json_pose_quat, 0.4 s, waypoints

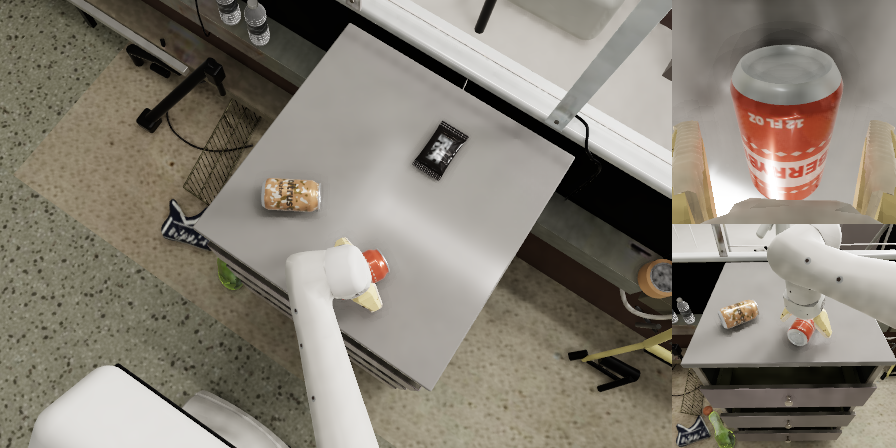R 542 -75 27, 23 -9 -97, 48 88 3, 125. Camera 345 -153 1202, 22 14 -97, 55 -84 0
{"arm": {"position": [0.542, -0.075, 0.027], "rotation": [0.123, 0.249, 0.961, -0.014], "gripper": 0.125}}

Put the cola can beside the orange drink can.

{"arm": {"position": [0.542, -0.075, 0.024], "rotation": [0.120, 0.251, 0.960, -0.014], "gripper": 0.120}}
